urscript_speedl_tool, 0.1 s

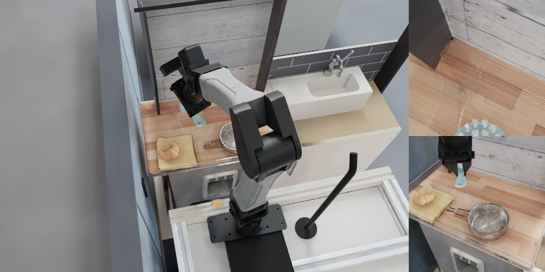R -27 827 578, -29 87 40, 79 -1 61, 16. Camera 903, 1 85 52, 100 -1 0

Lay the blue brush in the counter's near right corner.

speedl(in_tool([0.000, 0.000, 0.000, 0.03, -0.01, 0.01]), a=5)
rq_move(255)
